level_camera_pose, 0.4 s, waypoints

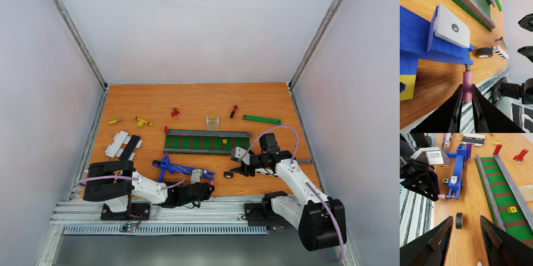R 147 839 349, -74 66 15, 17 -4 99, 46. L 48 907 265, 67 63 39, 72 -69 -12, 13. Camera 944, 0 85 52, 100 0 0
R537710337426566515517496599046 L512727316567563539572431488013

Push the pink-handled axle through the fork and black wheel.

R519706340418555518518494598046 L512727316567563539572431488000
